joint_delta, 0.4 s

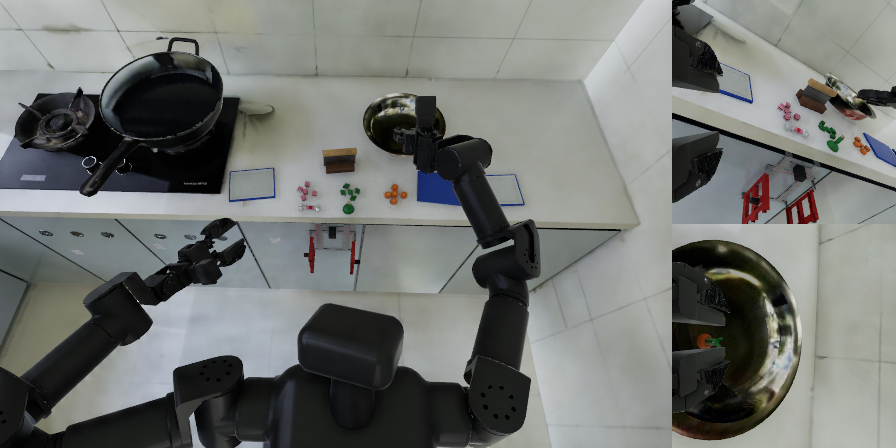R joints -83 -25 54 -60 -85 51 -35, 773 -171 93, 81 7 -58, 8 -100 0, 24. L joints -53 117 -70 -136 35 -9 -5, 418 304 76, 77 -48 -42, -61 -37 -70, 42. Camera -13 26 961, 47 1 -88, 3 -100 0

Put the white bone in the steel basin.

R471451528400497608644502 L500500500500500500500501
